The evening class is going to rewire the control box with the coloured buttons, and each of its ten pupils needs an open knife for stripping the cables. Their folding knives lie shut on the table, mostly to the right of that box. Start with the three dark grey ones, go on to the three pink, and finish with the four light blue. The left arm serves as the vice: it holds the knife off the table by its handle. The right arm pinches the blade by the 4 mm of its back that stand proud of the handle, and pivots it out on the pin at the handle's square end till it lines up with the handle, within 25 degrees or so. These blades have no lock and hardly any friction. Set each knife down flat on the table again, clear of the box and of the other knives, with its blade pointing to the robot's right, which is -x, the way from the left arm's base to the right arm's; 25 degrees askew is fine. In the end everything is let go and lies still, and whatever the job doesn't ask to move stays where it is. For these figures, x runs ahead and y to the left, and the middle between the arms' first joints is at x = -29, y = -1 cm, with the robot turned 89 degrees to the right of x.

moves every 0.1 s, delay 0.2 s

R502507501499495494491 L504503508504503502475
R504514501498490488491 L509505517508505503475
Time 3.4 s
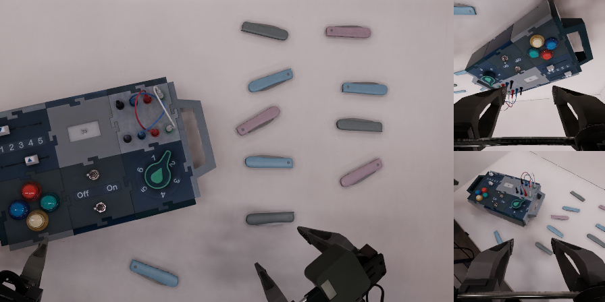C582 R535650234454573550579508560069 L450658237519586548406501535069

R506523503497487484494 L517508523512509504485
R507525506497487484500 L523510524514512504500
R509530508497487485500 L531509523515513502500
R510531508497487486500 L536509521515514500500
R507522507498492491500 L529505513511511499500
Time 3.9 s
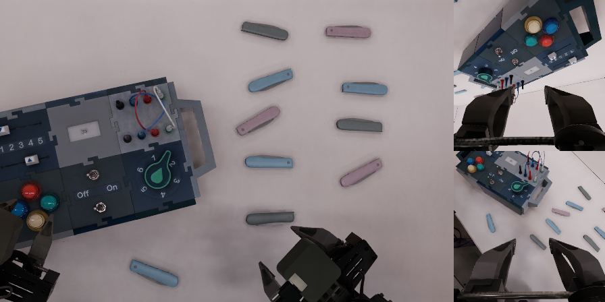C582 R537659234462583540567495574061 L454661245519580557410491543045

R507522505497493492500 L530505509510510497500
R507526505496491491500 L535504507512510494500
R508524505497492492500 L534504505510509494500
R508525505497491492500 L537502502511510493500
R508527505496489491500 L539503500512510492500
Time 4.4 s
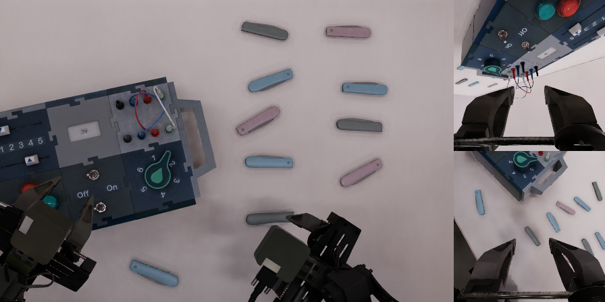C582 R539671236470590531552488585061 L467664252531568567417484554045

R508524504496491492500 L536502497510510493500
R508525505496490492500 L536500493511510492500
R508526507496489491500 L537500490512511491500
R507521507497491493500 L533499490510510492500
R507520507496490493500 L532498484510510491500
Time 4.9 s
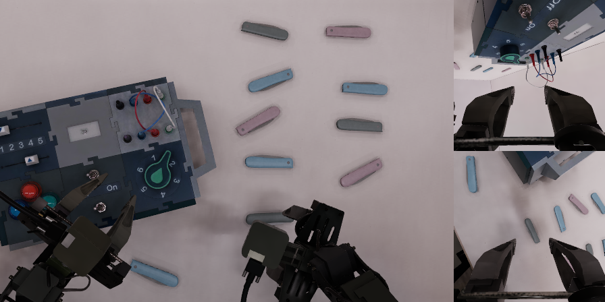C582 R541684236479596520535488593061 L482666252547553571424483563045

R507521508496488492500 L533497481511511490500
R506517507496490494500 L528496482509509491500
R505514507496489494500 L527494478509509490500
R506514507495487493500 L527494473510511489500
R504510506496490494500 L521494478508509492500
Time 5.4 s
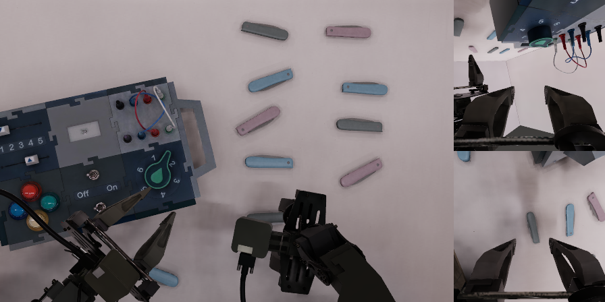C582 R544694237488599511516491598061 L496666246563536569432482571045

R504507506495489494500 L518493475508509491500
R504506505494487494500 L516493473508509491500
R502504505495490495500 L513494475507508492500
R501501504498495498500 L510493477506507493500
R500498503 L507493479505506494500
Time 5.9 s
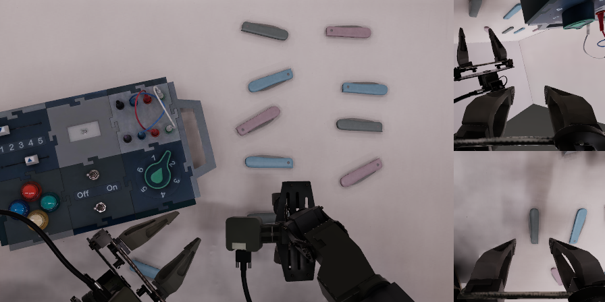C582 R545699238497600501497499600061 L506665237575518564439481577045

R500497503 L507493480505506494500
R500497503 L505495483503505495500
R500497503 L503495485503504496500
R499497503 L502495487503503497500
R499497503 L501496487502503497500
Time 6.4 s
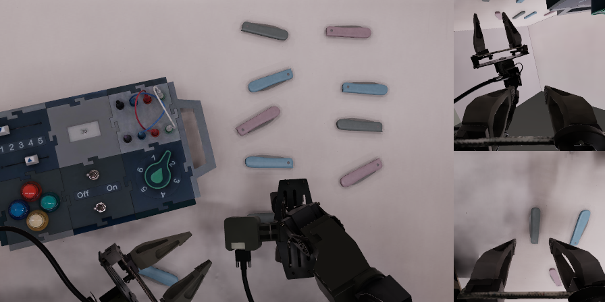C582 R545700238499600499494501600061 L509663230581508558444481580045

R499496504 L501496488502503497500
R499496504 L501495488502503497500
R500497503 L501496489502503497500
R499497504 L500497491518502508500
R500497503 L500497494535502519500
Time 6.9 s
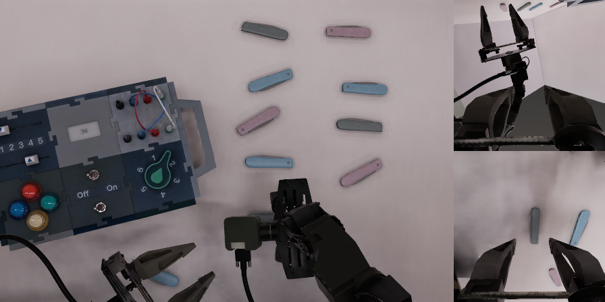C582 R545700238499600499494501600061 L510662226583503555446481582045

R499497502 L499499495544501525500
R500497503 L498498496545501526500
R500497502 L498499497545500526500
R500497503 L498498497545500525500
R499497503 L498498497545500525500
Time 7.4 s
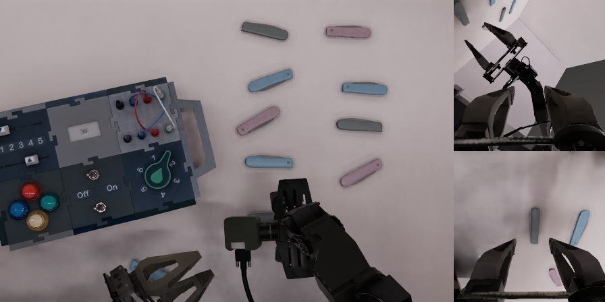C582 R545700238499600499494501600061 L511662226583501555464425555045

R499497503 L498498497545501525500
R499497503 L499498497528501516500
R500497502 L498498498511500506500
R499497503 L498499498
R500497503 L497499498
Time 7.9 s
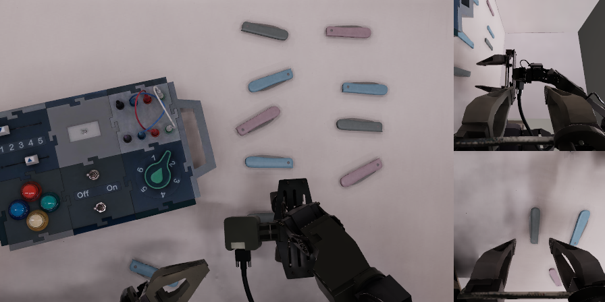C582 R545700238499600499494501600061 L511662226584499555498400501045

R499497504 L498498498
R499497503 L498497497
R499497503 L499498498
R500497502 L499498497
R500497502 L498497497
R500497502 L498497497
R499497503 L498498497
R500497502 L499497497
R500497502 L498497497
R499497503 L498498497
R500497503 L498498497
R500498502 L499498497
R499497502 L499497497
R500498502 L499497497
R500498502 L499498496
R500498502 L499498497
R499497502 L498498497
R500497502 L499497497
R500498502 L498498497
R499497503 L499498497
R500498502 L498497497
R499505504 L498497497
R500511506 L499497497
R500517505 L499497497
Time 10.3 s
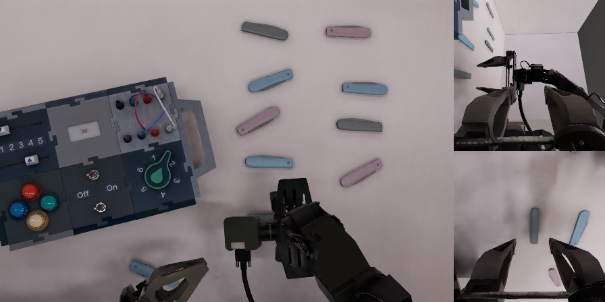C582 R545700239499600499493501600061 L510662226583499555499400500045

R501518504 L498498497
R502516503 L499497497
R502512502 L499497497
R502510502 L499497497
R502509501 L499498497
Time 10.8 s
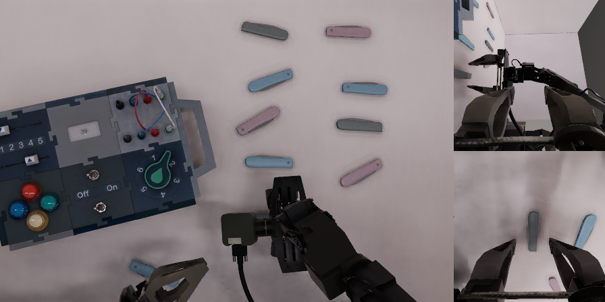C582 R545707240498600499493500600061 L510662226583499555499400500045

R502508501 L499497497
R502508501 L499497497
R502505501 L499497497
R502505501 L499497497
R502505501 L499497497
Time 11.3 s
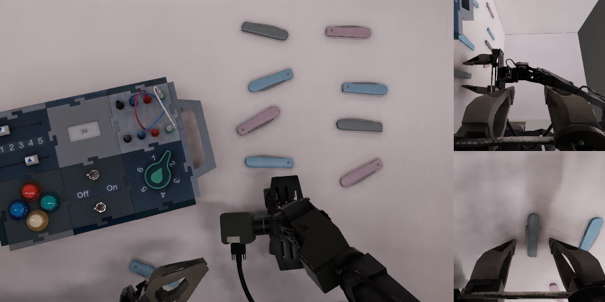C582 R545711240498600500493500600061 L510662226583499555499400500045

R502505501 L498498497
R502504501 L499497497
R501504501 L499498497
R501504501 L498497497
R502504501 L498497497
R502504501 L499498497
R501503502 L499498497
R502504500 L499498497
R501504501 L498497497
R502504501 L499497497
R502504501 L499497497
R501503502 L499498497
R501504501 L499497497
R502504501 L499497497
R502503501 L499498497
R502504501 L498497497
R502504501 L498497497
R501504501 L498497497
R502504501 L498497497
R501504501 L499498497
R501503501 L499497497
R501503501 L499497497
R502504501 L499498497
R502504501 L498498497
R501504501 L498497497
R501502501 L499497497
R502501501 L499497497
R502501501500501500460 L498498497
R502502501500501500460 L499498497
R502502502500500500460 L498497497
R502499503501500500471 L498497497
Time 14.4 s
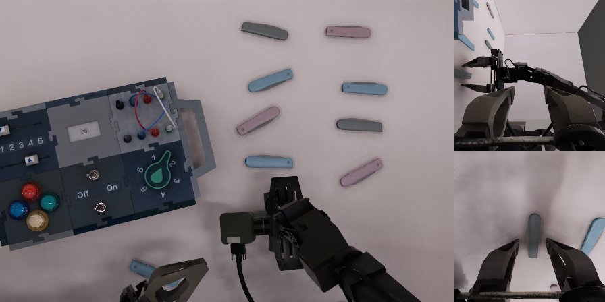C582 R545711240499600499493501600039 L510662226583499555499400500045

R502499502501500500479 L499497497
R502499501501501500479 L499498497
R502499501500501500479 L499497497
R502488500 L499497497
R501477501 L499498497
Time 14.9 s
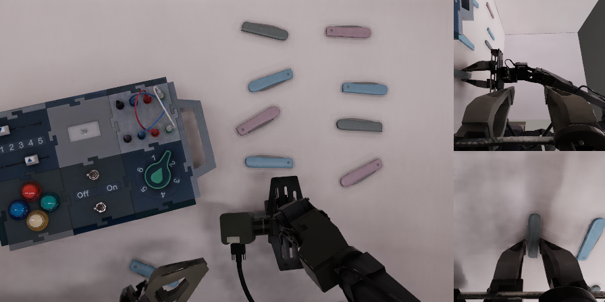C582 R545711240499600499492501600023 L510662226583499555499400500045

R500464503501496500490 L499497497
R498458504502491500490 L499498497
R498463503502491501490 L498497497
R496462503501491501490 L499498497
R495460502501490501490 L498497497
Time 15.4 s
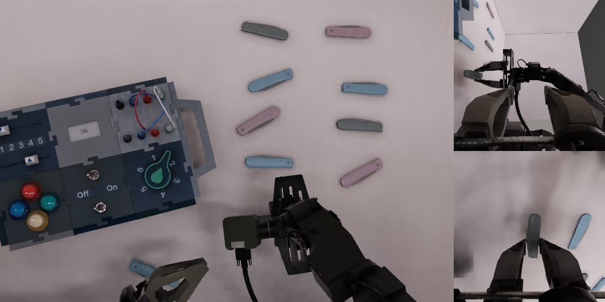C582 R545700239500600498487502599023 L510662226583499555499400500045

R493456503501490501490 L499497497
R492455503501490501490 L499497497
R491455503501489501490 L499498497
R490457503501489501490 L498497497
R489461503501489500490 L507499503
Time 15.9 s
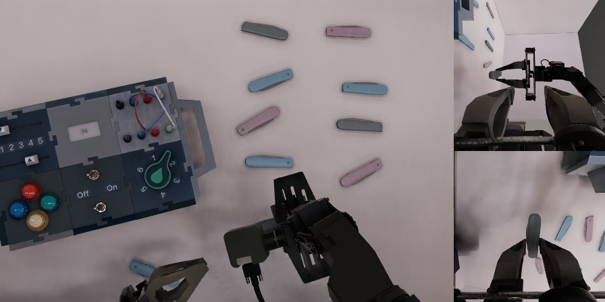C582 R543684239499600498472501596023 L510662226583499555499400500045

R488465504501490501490 L514501506
R490471503501491501490 L517502508
R493478503501494501490 L514500506
R492483503501494501490 L513500505
R492487503501494501490 L512499505
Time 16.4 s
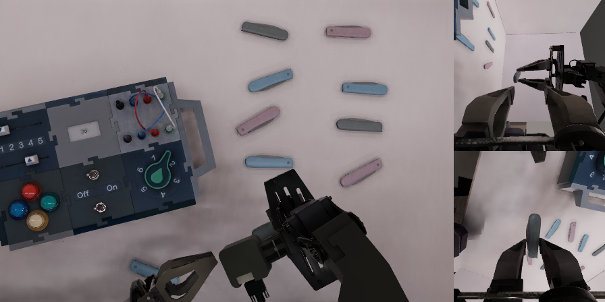C582 R539670240500600498457502590023 L514663228583500555500400500045

R491488503502495501490 L512498504
R492490502501496501490 L510497503
R493491502501496501490 L509497503
R494491503501496501490 L509496503
R494491503501496501490 L510497502
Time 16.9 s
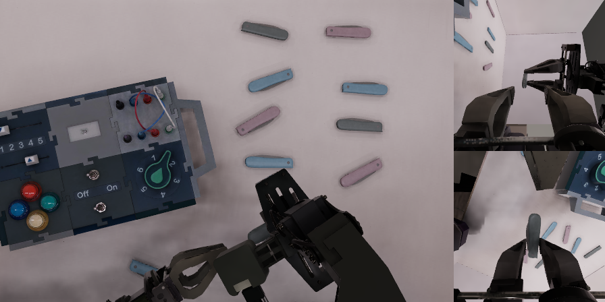C582 R537667240500600498451502587023 L518665231583500555500400500045

R494493502501497501490 L508497502
R495494502 L506496500
R496495501 L503496499
R497496502 L502496499
R498497501 L502495498
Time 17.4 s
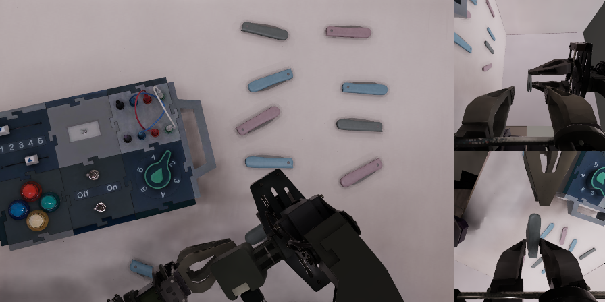C582 R536665240500600498447501585023 L520665233583500555500400500045

R498496502 L502495499
R498496501 L502494499
R498497502 L502495498
R498497502 L502494498
R498496501 L502494499
R498496501 L502495498
R498496502 L502494498
R498496502 L502494498
R498497501 L502494498
R498496501 L502494498
R498496501 L502494499
R498496502 L502494498
R498496502 L502494498
R498496502 L502494498
R498497502 L502494498
R498496501 L502494499
R498496501 L502495498
R498497501 L502494498
R498497501 L502495498
R498497501 L502494499
R498496502 L502494498
R496496506503499502490 L506493500
R494497509504500503490 L509492502
R494497508504500503490 L517492506
R496498505502500502490 L523491510
R498498502 L522491510
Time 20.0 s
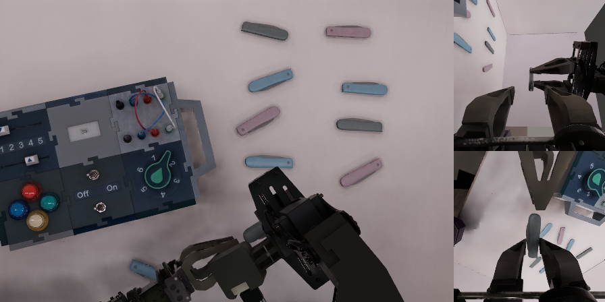C582 R535664241498600501447499585023 L522665234583500555500400500045

R499498501 L519493508
R499498501 L513494504500501499486
R499498502 L510494502500501498486
R498497502 L506494500500500498462
R499498501 L504493500500500498468
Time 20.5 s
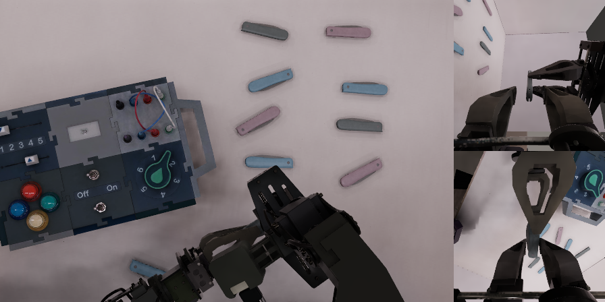C582 R534664242497600501446497584023 L529665238583500555500400500036

L502493500500500498483
L503494498500501499493
R499498501 L503495498500501499493
R499498501 L502495499500500499493
R499498501501500501519 L502495499
R499498500501500501519 L502495498
R499499501501500500516 L502495498
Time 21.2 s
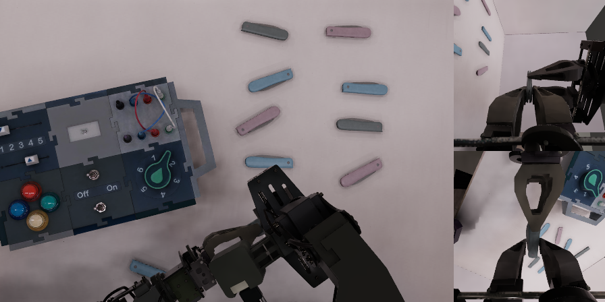C582 R534664242497600502446497584023 L530664238583500555500400500008

L502493498
L502494498
L502493498
L502492499
R499492500501501501500 L503492498481501487493
R499485500502501502500 L502494498461500476493
R499480499503501502500 L502493498454500471493
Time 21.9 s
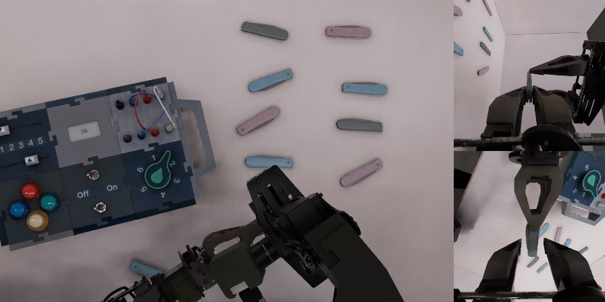C582 R534664242497600502446496584040 L530665238583501555498400504008

R498479499 L502493499459500474493
R498482498502500501500 L502492499466500478493
R498484499 L503492498466500478493
R499487499502500501500 L503493498466500478493
R499489500 L502492498468500479493
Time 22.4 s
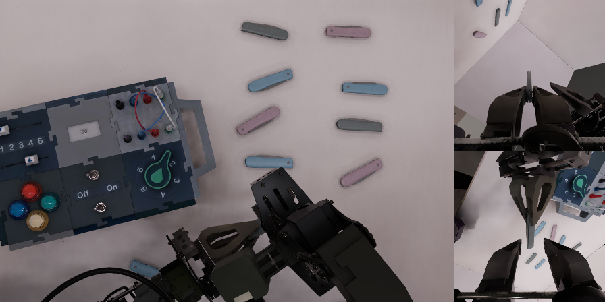C582 R533656242495600506446492584040 L530665238583502555463429560008

R500493500 L502492498481500487493
R500499500500501500468 L503492498473500482493
R500504500499501499468 L502493498459500475493
R500506499498500499480 L503492498470500480493
R500508499497500498500 L503492497489501491493
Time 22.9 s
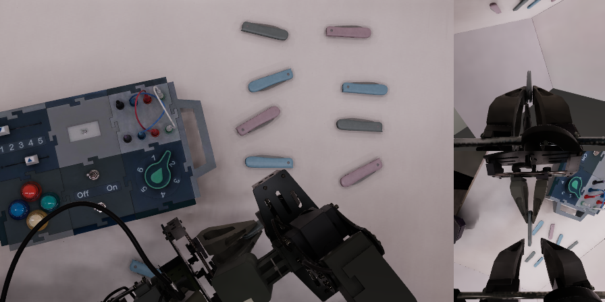C582 R533653242494600507446491584020 L530665238584503555447479582008

R500506500 L502491498499501497493
R500505500 L503491497
R501503500 L502491498
L502491499
L502490499
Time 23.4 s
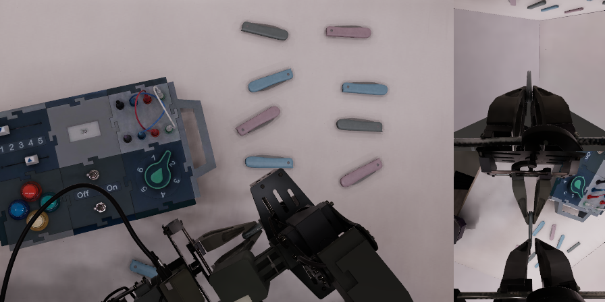C582 R533655242495600506446493584007 L530665238584504554446501584008

L501490500
R500503500 L502490499
L502490499
L501490500
L501490500501500497493
L501490500501500497493
L502491499
L502491499
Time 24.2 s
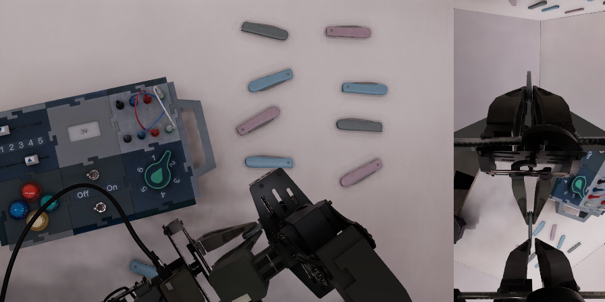C582 R533655242496600505446493584007 L530665237584504554446501584008

L502492499
L502492499
L502492499
L502492499
L502492499
L501492500
L502491499
L502492499
L502492499
L502492499
L501492500
L502492499
R499503497499500499500 L502491499
R498506495497500499500 L502492499
R499510495496500498500 L502492499
R500511497496500498500 L502492499
R501510498497500498500 L502492499
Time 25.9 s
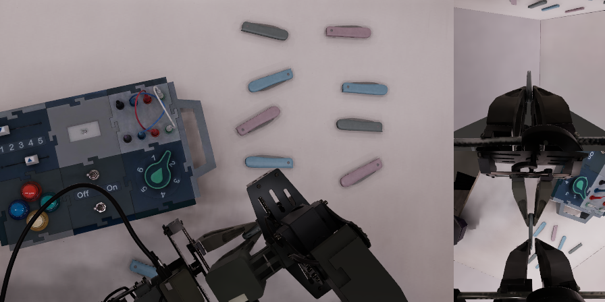C582 R532656241497600504446495584007 L530665237584504554446501584008

R500509498497500498500 L502492499
R500509498497500498500 L502492499
R501508498 L502492499
R501507499498500499500 L502492499
R501508499498500499500 L502492499
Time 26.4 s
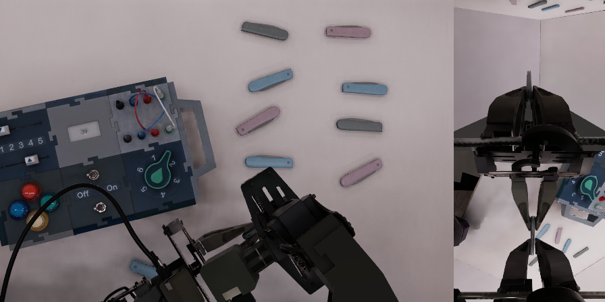C582 R532660241500600499446500584007 L530665237584504554446501584008

R501506499498500499494 L502492499
R501504499499500499494 L502492499
R502503498 L501492500
R501502499 L502491499
R501502498 L502491499
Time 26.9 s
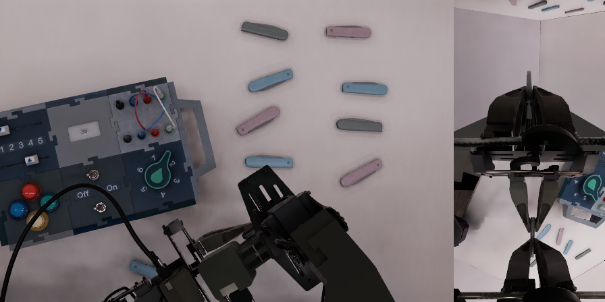C582 R532662241501600498446502584002 L530665237584504554446501584008

R501503498 L502491499
R501503498 L502490499
R502502498 L501492500
R502502498 L502492499
R501502499 L502492499
R501502499 L502491499
R502502499 L502491499
R502503498 L502491499
R502503498 L502491499
R501502498 L502492499
R502503499 L501493500
R502502498 L501492500
R501502498 L502492499
R502503498499500500508 L501492499
R502502498 L502492499
R502502498 L501492500
R502503498 L502492499
R502502498 L502493499
R502502498 L501493499
R501502498 L502492499
R502502498 L501493500
R501502498 L501492500
R502503498 L502492499
R501502498 L501492500
R502503498 L501492500
R502503498 L501493499
R502502498 L501492500
R501502498 L502492499
R502502498 L501493500
R502503498 L502492499
R502502498 L501492500
R502503498 L501493499
R502503498 L501492500
R501503498 L501493499
R502503498 L501492500
R501503498 L501493499
R502498498500500500500 L501492499
R502494498501500501500 L501492500
R504490500503500502500 L501493500
R505487502504500503500 L501494500
R509486504504500503500 L500498499
R512485505504500503500
R516486508505500502500 L500503499
R520488510505501501500 L500506499
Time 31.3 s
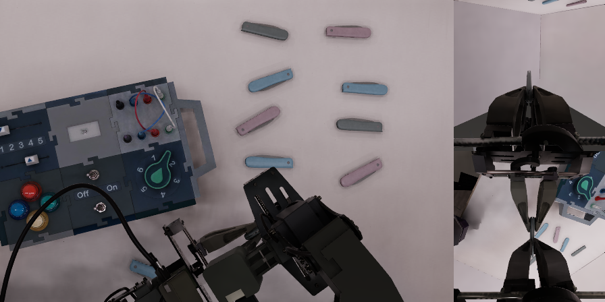C582 R532658241497600501446497584002 L531662238584500554446501584008

R518492509504501500516 L499508499
R515495508503502500516 L498508499
R510498504501502500510 L498508499
R504499501 L498509498
R503499501 L498508498
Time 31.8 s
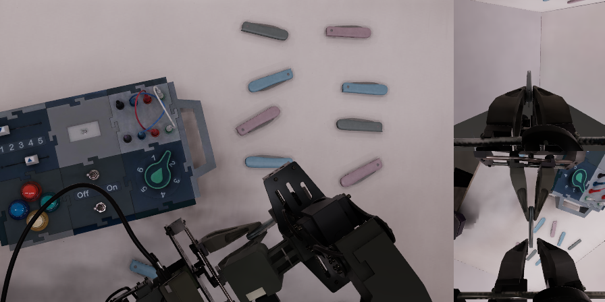C582 R537654244495600506447493584016 L531661238584499554446501584008

R503499500 L498508499
R503499500 L497508499
R500502498499500499500 L497508499
R497505496 L498508500
R495508495498500498500 L498508500
R493508494497500498500 L498508499
R495509494497499498500 L497508499
R495508496 L498508500
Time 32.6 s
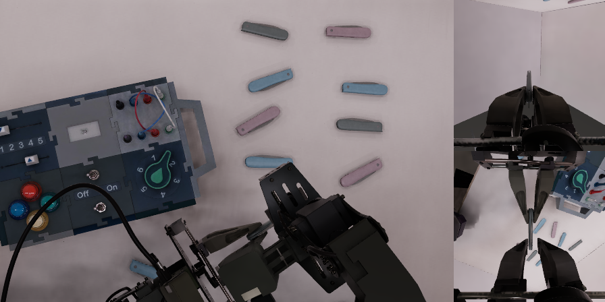C582 R535655243496600505447494585017 L531661238584499554446501584008

R497506497498500499500 L498508499
R497506496 L498508500
R497507495498500499500 L498509499499499503493
R497505496 L498508500
R498504497499499499495 L498508499
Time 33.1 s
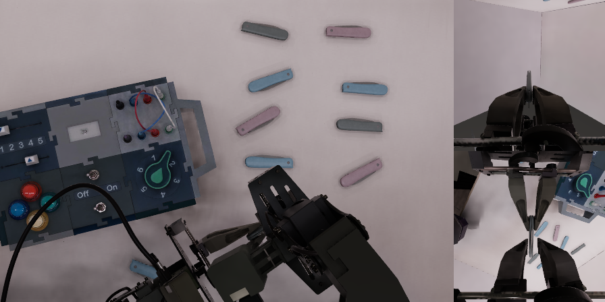C582 R533658242498600502447497584017 L531661238584499554446501584008

R500503498499500499495 L498507499
R502503498499500500495 L497508499
R502502498499500500495 L498507499
R502502499499500500495 L497507500
R501502499 L498507500
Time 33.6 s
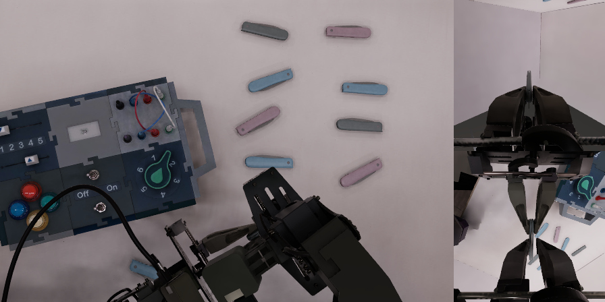C582 R532658241498600501446498584010 L531661238584499554446502584008

R501502499 L498508499
R501502499 L497508499
R501501499 L498507499
R501502499499500500495 L498507499
R501502498499500500495 L498508499
R501501499500500500495 L498508498
R501501499500500500508 L498507499
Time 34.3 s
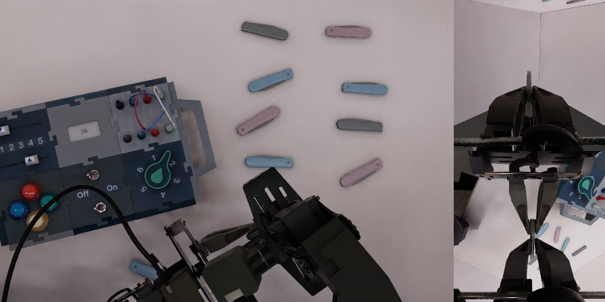C582 R532658241499600501446498584007 L531661238584500555445502584008

R502501499 L498507498
R502502498 L498507498
R501501499 L498507499
R501501499 L498507499
R501502498 L498507498
L498507499
R501501499 L498508499
R502501499 L498507498
R501501499 L498507498
R501502498 L498507499
R501501499 L498507499
R501501499 L498508499
R501501499 L498508499
R501501499 L498508499
R502501499 L498507499
R501501499 L498508499
R501501499 L498507499
R501501499 L498507499
R501501499 L498507499
R501502498 L498507499
L498507498
R501501498 L498508499
R502501499 L498506499
L497507499
R502501499 L498507499
L498507499
R501499498500500500514 L498507499
R501498498 L498506499
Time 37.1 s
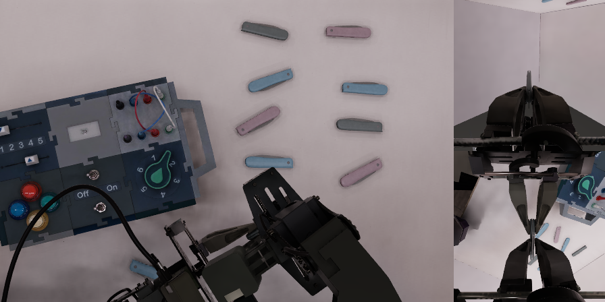C582 R532659241498600501446498584007 L531661238584500555445502584008

R501498499500500500496 L498506500
R501498499500500500495 L498507500
R501498499500500500495 L498507500
R501498499 L497507499
R501498500 L498507499
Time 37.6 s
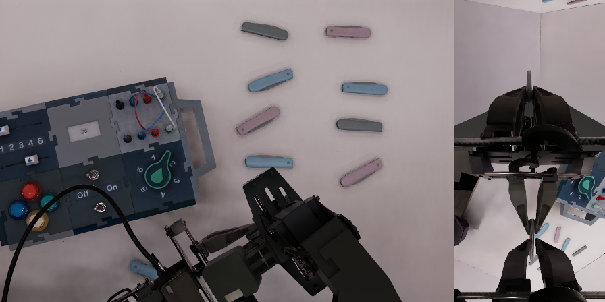C582 R532659241499600501446499584010 L531661238584500554446502584008

R501498500 L498507499
R501498500 L497508500
R501498500 L498507500
R501498499501500501495 L498507500
R500498500501500501495 L498507499
R500498499501500501495 L497507499
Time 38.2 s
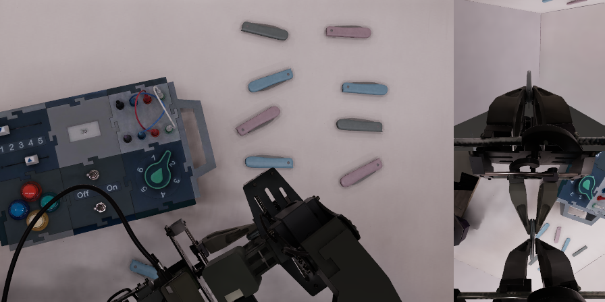C582 R532659241499600501446499584008 L531661238584500554446502584008

R501499500500500500495 L497508500
R501499500500500500495 L497508500
R500499500500500500508 L497507500
L497507500
L498508500
L498507500
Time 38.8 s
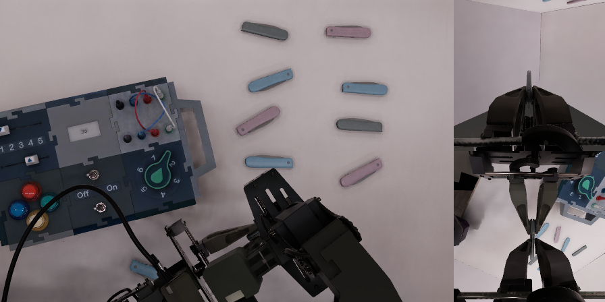C582 R532658240498600501446498584007 L531661237584500554446501584008

L497507500
L497507500
L497507500
L498507499
L498507499
L498507500
L497507500
L497507500
L497507500
L498507500
L498507500
L498507500
L498506500
L498506501
L498506500
L498506500
L498507500
L498507500
L498507500
L498507500
L498506500
R500498500501500501514 L498507499
R500496500 L498507500
R500498500501500500496 L499504501
R500501500500500500495 L499503500
R500502500500500500495 L499502501
